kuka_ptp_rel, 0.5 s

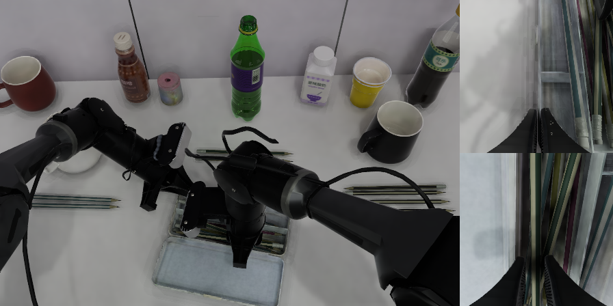R joints 45 118 -88 -2 65 -35, 279 -15 32, -1 -1 -100, 99 -14 -1, 13. L joints -11 123 -86 -46 65 112, 372 81 28, -15 -65 -75, -98 21 2, 2. Camera 5 1 713, 55 1 -84, 0 -100 -1

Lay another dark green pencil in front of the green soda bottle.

R: PTP_REL {A1 0.03, A2 0.24, A3 0.15, A4 -0.02, A5 -0.24, A6 0.08}
R: GRIP(11.4)
L: GRIP(0.0)
